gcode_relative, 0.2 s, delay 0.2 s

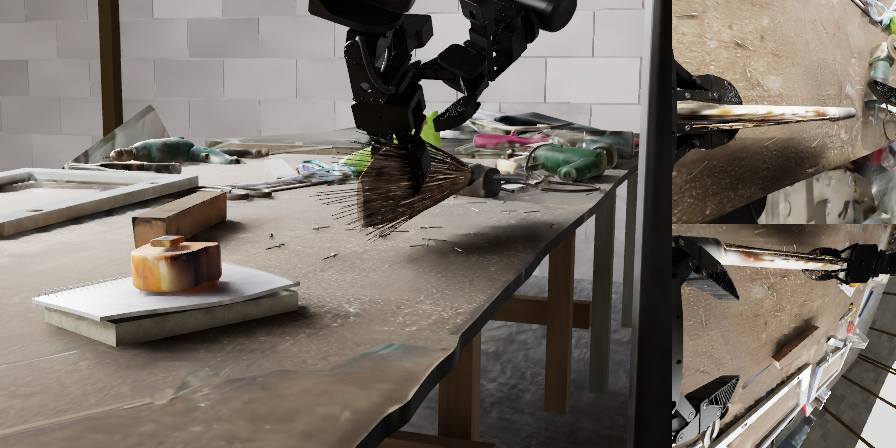R 216 -336 160, 63 56 -54, 78 -50 38, 101. L 179 -64 81, -10 -55 -83, -97 25 -6, 19. Camera -23 1308 243, 21 -96 -16, -98 -21 0

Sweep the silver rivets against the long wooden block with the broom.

T1 G91 G1 X3.5 Y-12.8 Z5.3 A2.1 B3.5 C-1.0 S100.2
T2 G91 G1 X-22.8 Y13.0 Z-2.4 A-1.7 B-4.2 C-6.1 S0.0
